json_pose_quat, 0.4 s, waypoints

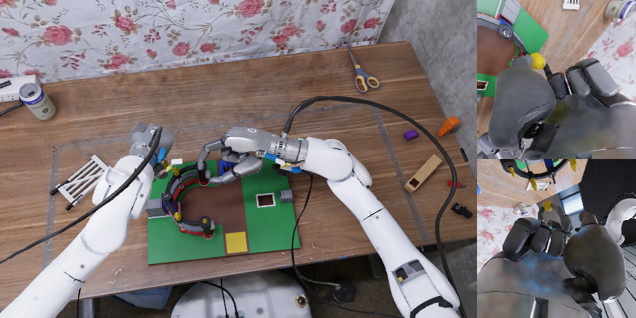R 468 44 279, -28 77 -57, -83 -50 -27, 27, tips -67 -146 225, -64 -182 227, -24 -140 128, -9 -151 127, 10 -155 115. L 541 151 212, 1 27 -96, 100 -2 1, 26, tips -66 155 207, -66 190 208, -31 151 116, -11 156 108, 6 158 101. Camera 112 38 1037, 45 -8 -89, -17 -98 0
{"right": {"position": [0.468, 0.044, 0.279], "rotation": [0.326, -0.800, 0.382, 0.328], "gripper": 0.027, "thumb": [-0.067, -0.146, 0.225], "index": [-0.064, -0.182, 0.227], "middle": [-0.024, -0.140, 0.128], "ring": [-0.009, -0.151, 0.127], "little": [0.010, -0.155, 0.115]}, "left": {"position": [0.541, 0.151, 0.212], "rotation": [0.093, -0.706, -0.695, -0.099], "gripper": 0.026, "thumb": [-0.066, 0.155, 0.207], "index": [-0.066, 0.190, 0.208], "middle": [-0.031, 0.151, 0.116], "ring": [-0.011, 0.156, 0.108], "little": [0.006, 0.158, 0.101]}}

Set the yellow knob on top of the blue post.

{"right": {"gripper": 0.030, "thumb": [-0.067, -0.147, 0.225]}, "left": {"position": [0.495, 0.157, 0.189], "rotation": [0.096, -0.684, -0.717, -0.094], "gripper": 0.000}}
